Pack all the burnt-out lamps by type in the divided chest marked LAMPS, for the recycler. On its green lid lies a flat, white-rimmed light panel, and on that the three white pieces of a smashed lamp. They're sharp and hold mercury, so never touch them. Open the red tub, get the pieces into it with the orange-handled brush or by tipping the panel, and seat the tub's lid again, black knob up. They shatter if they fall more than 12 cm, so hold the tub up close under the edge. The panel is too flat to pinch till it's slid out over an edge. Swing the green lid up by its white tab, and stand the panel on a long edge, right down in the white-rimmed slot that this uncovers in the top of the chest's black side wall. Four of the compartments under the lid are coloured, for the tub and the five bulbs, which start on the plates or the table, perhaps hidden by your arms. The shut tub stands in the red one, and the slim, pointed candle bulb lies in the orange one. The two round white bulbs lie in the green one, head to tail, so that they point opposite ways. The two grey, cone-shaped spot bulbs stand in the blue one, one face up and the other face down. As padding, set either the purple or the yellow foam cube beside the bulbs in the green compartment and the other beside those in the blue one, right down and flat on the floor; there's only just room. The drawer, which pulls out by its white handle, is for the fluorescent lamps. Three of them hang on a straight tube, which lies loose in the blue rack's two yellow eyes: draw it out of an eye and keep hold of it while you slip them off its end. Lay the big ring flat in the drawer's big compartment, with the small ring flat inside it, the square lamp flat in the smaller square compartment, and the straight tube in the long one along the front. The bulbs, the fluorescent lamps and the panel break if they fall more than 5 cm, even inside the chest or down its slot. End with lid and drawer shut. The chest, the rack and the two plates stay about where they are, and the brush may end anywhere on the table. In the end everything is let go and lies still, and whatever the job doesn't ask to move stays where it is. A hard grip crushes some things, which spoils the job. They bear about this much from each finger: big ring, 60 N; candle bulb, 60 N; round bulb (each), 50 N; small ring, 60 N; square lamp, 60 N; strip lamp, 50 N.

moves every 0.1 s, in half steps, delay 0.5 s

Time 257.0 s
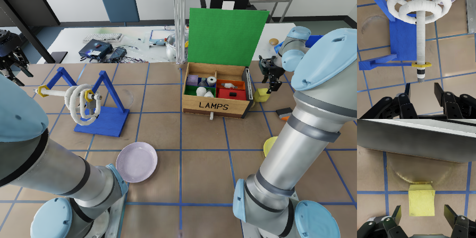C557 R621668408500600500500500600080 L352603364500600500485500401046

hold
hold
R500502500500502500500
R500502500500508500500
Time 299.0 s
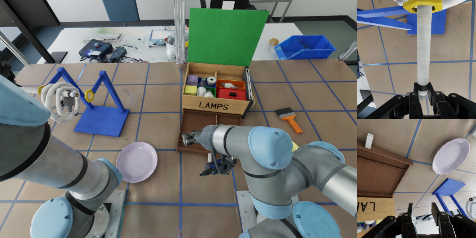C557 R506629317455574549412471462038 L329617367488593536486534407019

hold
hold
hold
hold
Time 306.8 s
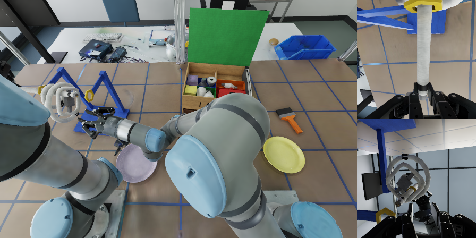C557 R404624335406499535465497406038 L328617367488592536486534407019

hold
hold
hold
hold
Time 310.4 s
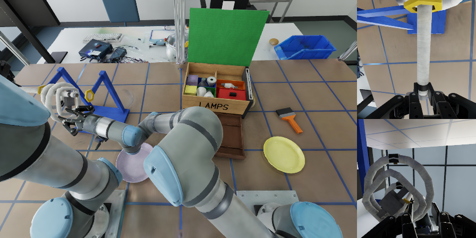C557 R379629343405493531469500405038 L328617367488592536486534407019

R494502504
R494502504
R494502502
R496500502
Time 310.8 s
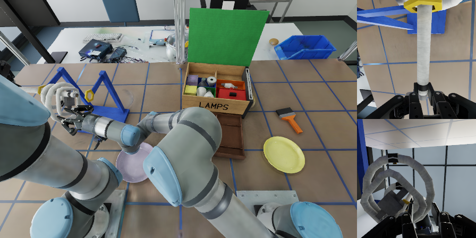C557 R378629343405493531469500405038 L328617367488592536486534407019

hold
R498500502500500500462
R500500502500500500462
R500500502500500500462
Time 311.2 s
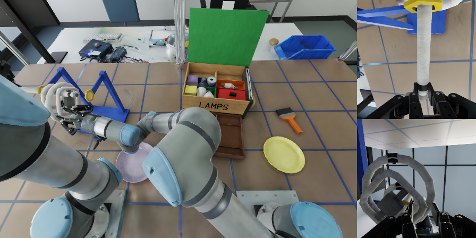C557 R377629343405493531469500405038 L328617367488592536486534407019

hold
R500500500500500500475
R500500500500500500481
R500500500500500500482
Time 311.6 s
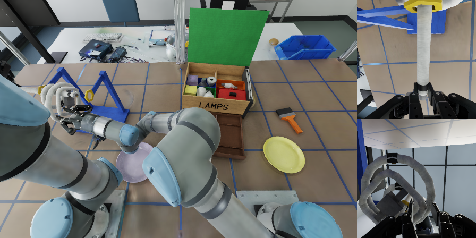C557 R377629343405493531469500405038 L328617367488592536486534407019

R500500500500500500482
hold
hold
hold
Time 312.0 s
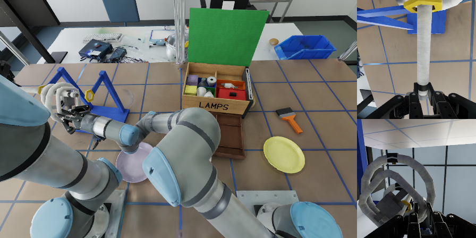C557 R377629344405493531469500405018 L328617367488592536486534407019

hold
R500496500
R500492500
R500492500
R500492500
R500492500
R502492500
R502494500
R502496500
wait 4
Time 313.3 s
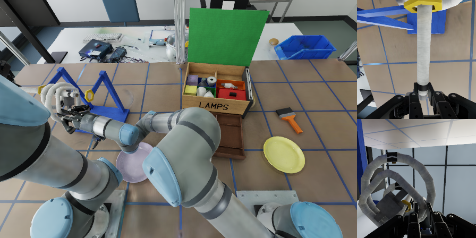C557 R377628344405494531469500405018 L328617367488592536486534407019

R510500498
R522500496
R534500493
R542500491
R546500491
R538500491
R538500491
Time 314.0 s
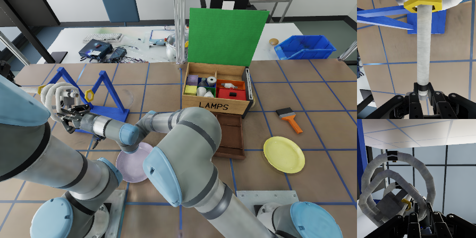C557 R377628344405493531469500405018 L328617367488592536486534407019

R540500493
R542500493
R546500493
R548500491
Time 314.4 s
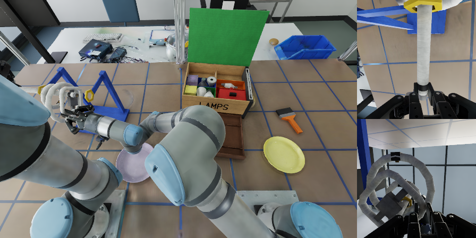C557 R382628343405493531469500405018 L328617367488592536486534407019

R536500493
R538500493
R538500493
R542500493
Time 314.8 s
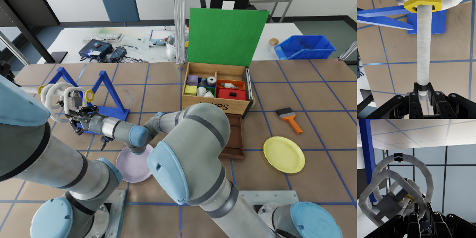C557 R386628342405493531469500405018 L328617367488592536486534407019

R546500493
R548500491
R536500493
R524494486
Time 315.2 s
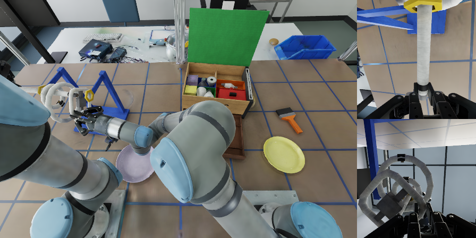C557 R392628341405493531469500405018 L328617367488592536486534407019

R512490476
R501484468
R497482460
R495480458
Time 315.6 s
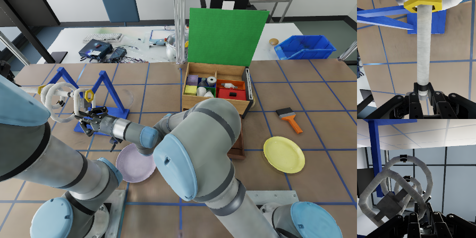C557 R397628340405493531469500405018 L328617367488592536486534407019

R493478456
R493480460
R493444458
R495450468
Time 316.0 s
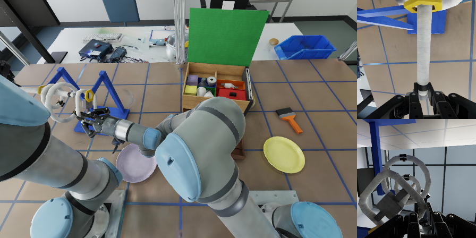C557 R399627338405493531469500405018 L328617367488592536486534407019

R496458478
R498474486
R498488494
R498494496
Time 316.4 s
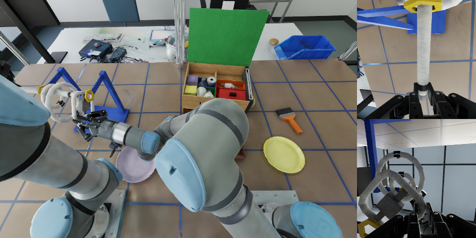C557 R398624333405493531469500405018 L328617367488592536486534407019

hold
hold
hold
hold
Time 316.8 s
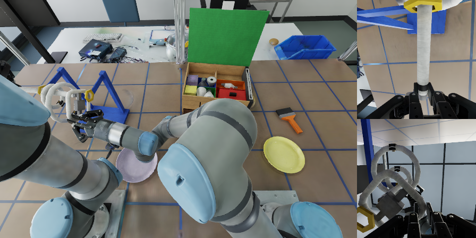C557 R398619330405493531469500405018 L328617367488592536486534407019

hold
hold
R502454510
R504408520
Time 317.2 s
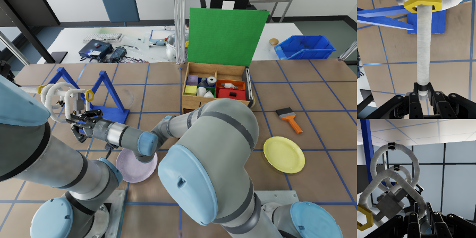C557 R398618329405493531469500405018 L328617367488592536486534407019

R507364530
R509332536498500498490
R525326538490506486490
R522364528490506486490
R536370527484510476490
R550378525479514468490
R562374527473516458490
R554400521477514466490
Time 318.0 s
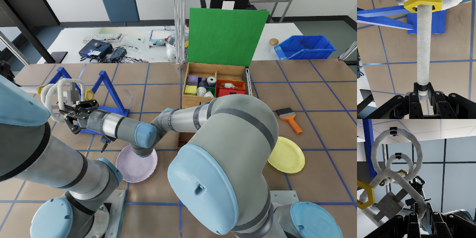C557 R398604332405494531469500405018 L328617367488592536485534407019

R540432513484510474490
R526462508490506486490
R514480504496502492490
R506490504
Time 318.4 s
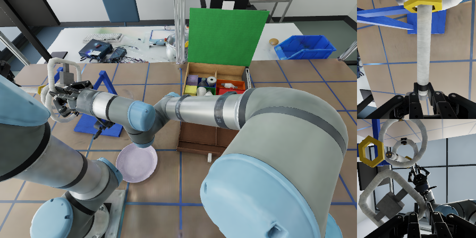C557 R402587336406505535465497406018 L328617367488592536485534407019

R504494502
R502496502
hold
hold
